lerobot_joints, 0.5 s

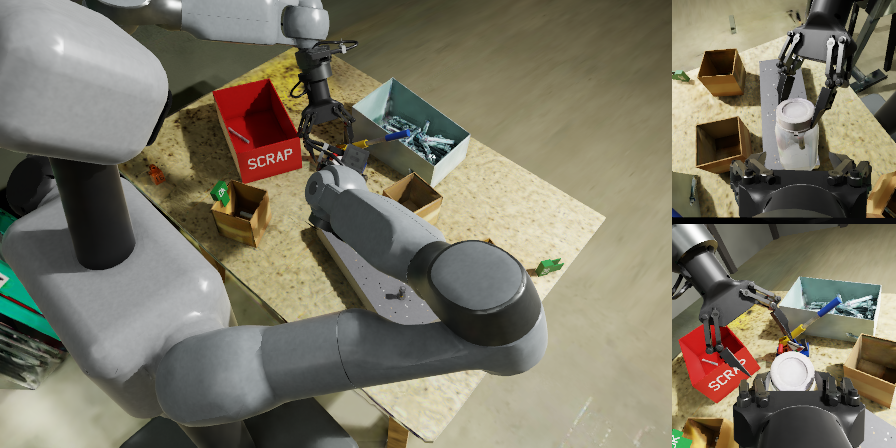R joints 62 50 -96 123 142 1 30, 496 51 260, 57 54 -61, 48 -83 -28, 61. L joints 119 60 -75 -73 -62 -5 72, 519 106 252, -17 -48 -86, -92 38 -3, 88. Camera -48 -480 1045, 43 44 -79, 71 -70 0
{"right_j1.pos": 61.9, "right_j2.pos": 50.3, "right_j3.pos": -95.6, "right_j4.pos": 123.2, "right_j5.pos": 142.2, "right_j6.pos": 0.9, "right_j7.pos": 30.0, "right_grip.pos": 69, "left_j1.pos": 118.6, "left_j2.pos": 60.1, "left_j3.pos": -74.6, "left_j4.pos": -73.1, "left_j5.pos": -62.3, "left_j6.pos": -5.3, "left_j7.pos": 71.9, "left_grip.pos": 99}

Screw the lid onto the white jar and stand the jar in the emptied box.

{"right_j1.pos": 61.9, "right_j2.pos": 50.3, "right_j3.pos": -95.6, "right_j4.pos": 123.2, "right_j5.pos": 142.2, "right_j6.pos": 0.9, "right_j7.pos": 30.0, "right_grip.pos": 24, "left_j1.pos": 118.6, "left_j2.pos": 60.2, "left_j3.pos": -74.6, "left_j4.pos": -72.9, "left_j5.pos": -62.5, "left_j6.pos": -5.7, "left_j7.pos": 72.0, "left_grip.pos": 100}
